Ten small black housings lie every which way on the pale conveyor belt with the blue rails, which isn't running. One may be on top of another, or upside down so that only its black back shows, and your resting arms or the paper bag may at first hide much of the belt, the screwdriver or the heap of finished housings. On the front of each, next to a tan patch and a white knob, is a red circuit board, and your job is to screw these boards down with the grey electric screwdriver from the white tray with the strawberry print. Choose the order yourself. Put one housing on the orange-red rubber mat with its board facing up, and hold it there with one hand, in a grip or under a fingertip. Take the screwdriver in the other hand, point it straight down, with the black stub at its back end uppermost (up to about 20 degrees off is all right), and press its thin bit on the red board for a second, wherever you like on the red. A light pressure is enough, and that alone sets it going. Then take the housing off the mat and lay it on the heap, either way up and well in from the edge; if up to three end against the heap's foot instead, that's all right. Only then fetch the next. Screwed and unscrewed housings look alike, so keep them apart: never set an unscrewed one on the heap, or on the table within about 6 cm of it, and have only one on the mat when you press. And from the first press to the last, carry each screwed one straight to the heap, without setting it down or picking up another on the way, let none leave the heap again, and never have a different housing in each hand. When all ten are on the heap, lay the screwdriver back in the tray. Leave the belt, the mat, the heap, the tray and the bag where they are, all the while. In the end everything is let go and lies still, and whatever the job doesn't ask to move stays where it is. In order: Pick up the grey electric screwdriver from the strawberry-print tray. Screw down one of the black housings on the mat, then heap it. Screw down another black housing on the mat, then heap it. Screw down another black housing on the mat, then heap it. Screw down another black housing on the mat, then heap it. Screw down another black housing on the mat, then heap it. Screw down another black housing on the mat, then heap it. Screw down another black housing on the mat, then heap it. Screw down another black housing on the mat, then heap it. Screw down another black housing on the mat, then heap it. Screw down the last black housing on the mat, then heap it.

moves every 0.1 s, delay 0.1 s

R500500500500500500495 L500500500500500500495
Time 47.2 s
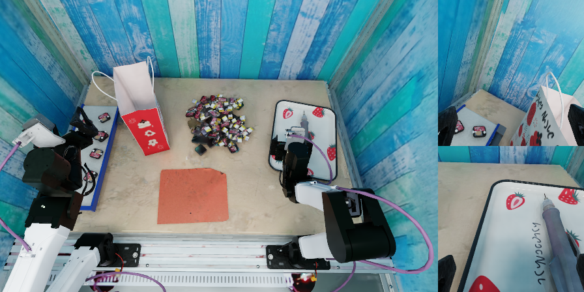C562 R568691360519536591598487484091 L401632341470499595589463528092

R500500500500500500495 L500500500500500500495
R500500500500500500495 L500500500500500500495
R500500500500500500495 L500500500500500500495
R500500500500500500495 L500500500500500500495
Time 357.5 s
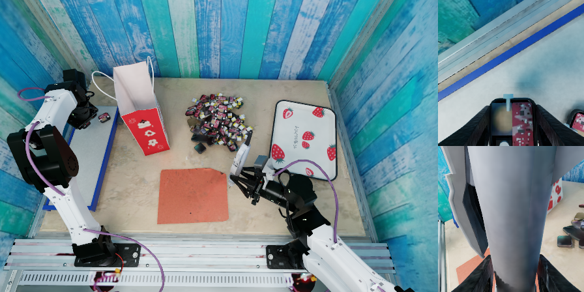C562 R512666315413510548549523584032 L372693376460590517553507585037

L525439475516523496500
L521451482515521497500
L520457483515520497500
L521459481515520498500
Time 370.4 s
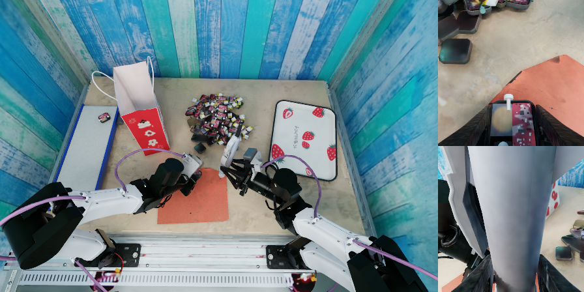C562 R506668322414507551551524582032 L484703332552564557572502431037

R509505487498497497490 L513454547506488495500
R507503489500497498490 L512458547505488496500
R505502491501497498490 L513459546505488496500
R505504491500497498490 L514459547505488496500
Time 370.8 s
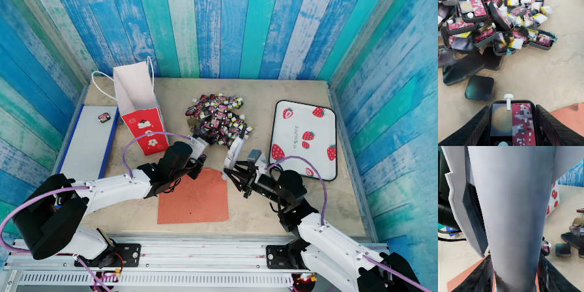C562 R508667320414508551551524582032 L488695344545563563580503440037

R505503491500497498490 L514459548505489496500
R504502490501497498490 L512461546505489496500
R504503491501497498490 L511463547505489496500
R504504491500497498490 L512464547505489497500
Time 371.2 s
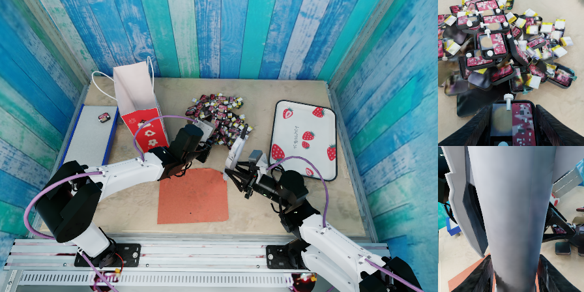C562 R509667320414508551551524582032 L493690357538563568585504448037

R505504491500497497490 L512466546505490497500
R505504490500497497490 L511467547506490496500
R505503490501497498490 L510469548505490496500
R504503491501497498490 L510470547505490496500
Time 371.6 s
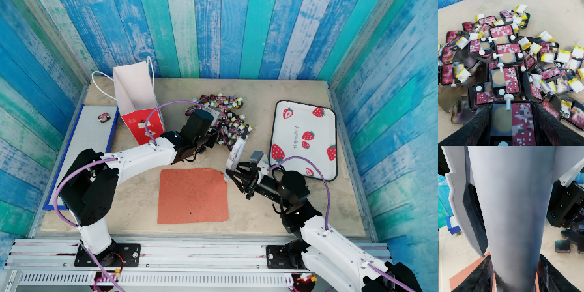C562 R509667319414509551551525582032 L497688370531563571590506456037

R504504491500497498490 L512470548506490496500
R505504491500497497490 L512471547506491496500
R504504490501497498490 L511472543506492496500
R505503490501497498490 L510476541507493495500
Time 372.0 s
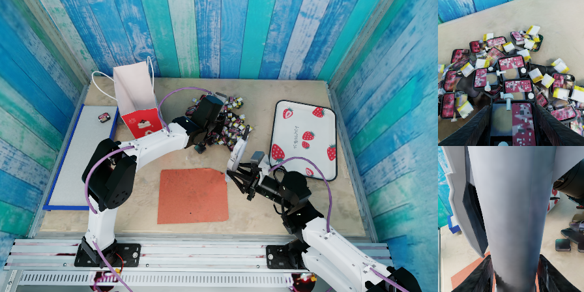C562 R510667318414509551551525582032 L502687384525563574593506463037

R504504490500497498490 L509478537508493494500
R504504491500497498490 L508478530508495494500
R504503491501497498490 L507482523509496493500
R504504491501497498490 L505483518509497493500
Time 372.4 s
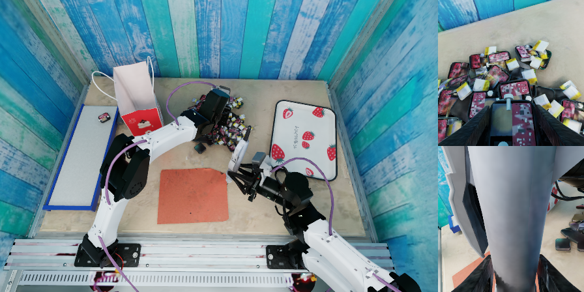C562 R511667318414510550551525582032 L505690392522562576594506468037

R504503491501497498490 L506482518511498492500
R503503491501497498490 L507479518511498491500
R503504492501497498490 L505480516510498492500
R503504492501497498490 L503482513509499493500
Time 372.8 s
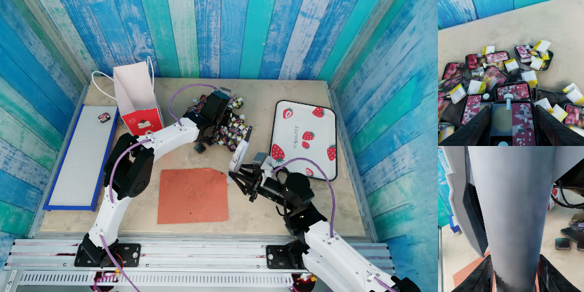C562 R511666317414509550551525582032 L506692394522560577595505468037

R504503492501497498490 L502485512508499494500
R504503492501497498490 L502486511508499494500
R503503491501497498490 L503486512508499494500
R502503491501497498490 L503485511508499494500
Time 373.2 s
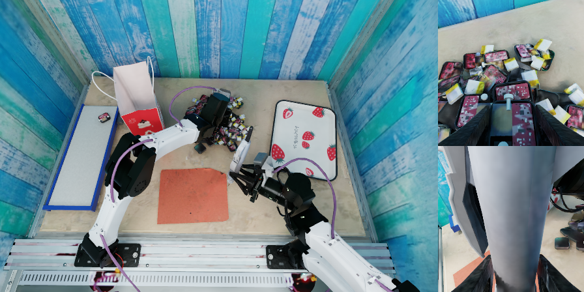C562 R512666317414510550551525582032 L506695394523559577595505469037

R502503492501497498490 L503483511507499494500
R502504492501497498490 L502480511507499494500
R502504493501497498490 L503478511507499494500
R502503493501497498490 L503477511508499494500
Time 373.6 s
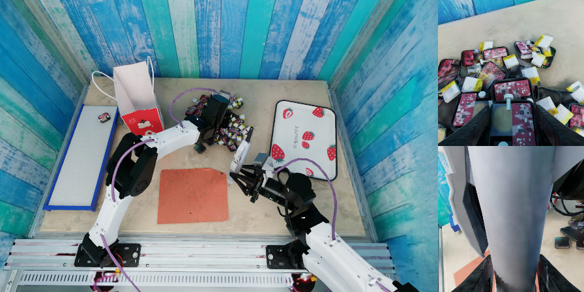C562 R512666317414510550551525582032 L506696394523559577595505469037

R502503493501497498490 L503477511507499494500
R502503493501497498490 L503477511507499494500
R501502493502497498490 L502478510507499494500
R501501493502497499490 L502478510507499494500
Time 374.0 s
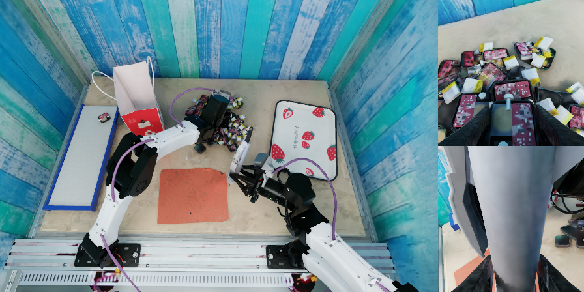C562 R512667317414511550551525582032 L506696395523559578595505469037

R502501493502497499490 L503478510507499494500
R501501493502497499490 L503477510507499494500
R501501493502497499490 L502477510507499494500
R502501493502497499490 L503477510507499494500
R502501493502497499490 L503477510507499494500
R501501493502497499490 L503477510507499494500
R501501493502497499490 L502478510507499494500
R501501493502497499490 L502477510507499494500
R501501493502497499490 L502479509506499495500
R501501493502497499490 L502481508506499496500
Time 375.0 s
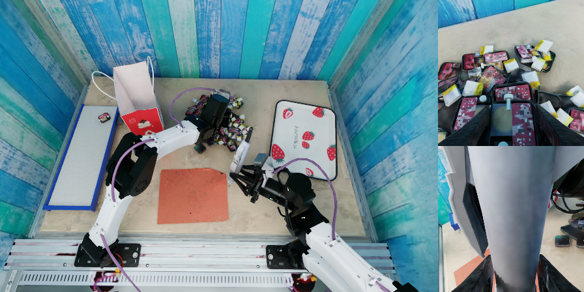C562 R512667316414511550551525582032 L506696395523558578595504469037

R502501493502497499490 L502481508506499496500
R502502494 L502481508506499496500
R501503496 L502481507505499496500
R500504497 L502481507505499496500
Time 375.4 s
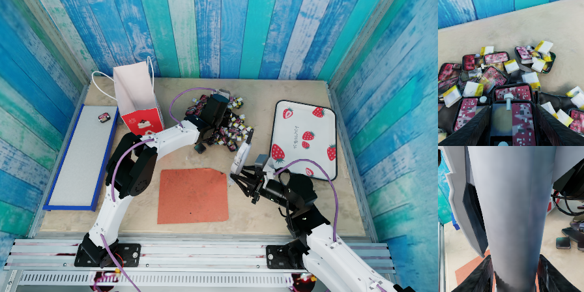C562 R512666315413509549550523584032 L506695395523557579595504469037

R500504498 L502481507505499496500
R500504498 L502481507505499496500
R500504498 L502481507505499496500
R501504498 L502481507505499496522
R501504498 L502481507505500496522
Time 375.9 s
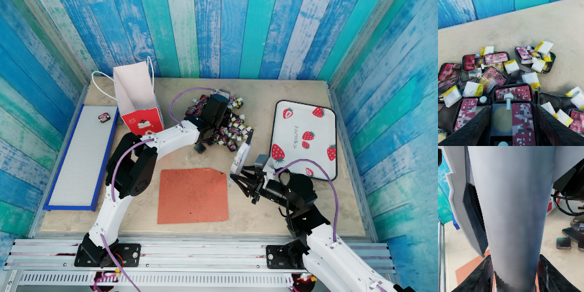C562 R512666315413509549549523584032 L506695395523557579595503469042

R500504498 L502483507505500497512
R501504498 L501485505504500497500
R501504498 L502486503503500498500
R501504498 L502488502503500498500
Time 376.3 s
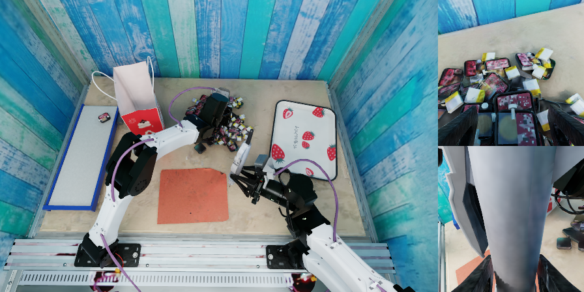C562 R512666315413509548549523584032 L506694397524555580595502470058

R501504498 L501465500503501498500
R501504498 L501441497503502497500
R500504499 L499436483501505499500
R500503499 L496433470499508499500
